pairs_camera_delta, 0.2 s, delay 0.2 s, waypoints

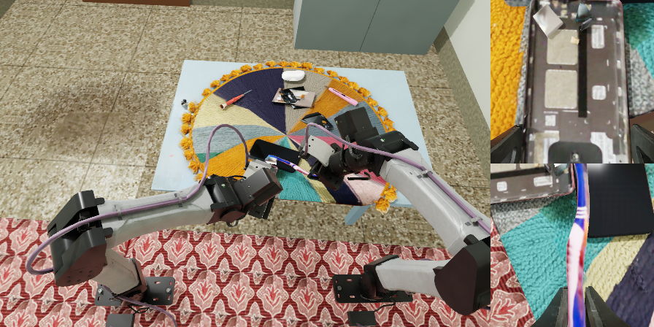R 179 27 784, -44 25 86, 49 -74 46, 11. L 19 83 797, 21 -3 98, 92 33 -19, 74. Camera 741, 0 -52 -86

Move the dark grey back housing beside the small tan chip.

R: position x=+46 y=+25 z=+2 rotation rx=+2.6 ry=-5.1 rz=-10.2 grip=-11 | L: position x=+0 y=+0 z=-1 rotation rx=-0.2 ry=+0.6 rz=-0.3 grip=-10
